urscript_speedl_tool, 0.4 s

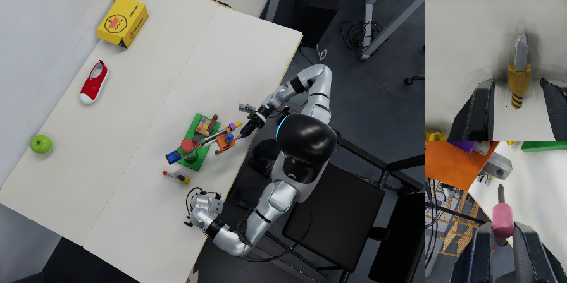R 117 1073 288, -67 20 -71, -23 86 46, 12. L -58 1145 32, -12 99 2, -19 0 -98, 32. Camera 1159, 0 97 24, 100 0 0

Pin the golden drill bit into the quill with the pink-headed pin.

speedl(in_tool([0.000, 0.000, 0.000, 0.00, 0.00, 0.00]), a=5) # right
rq_move(255) # right
speedl(in_tool([0.000, 0.001, 0.000, 0.01, -0.01, 0.00]), a=5) # left
rq_move(255) # left
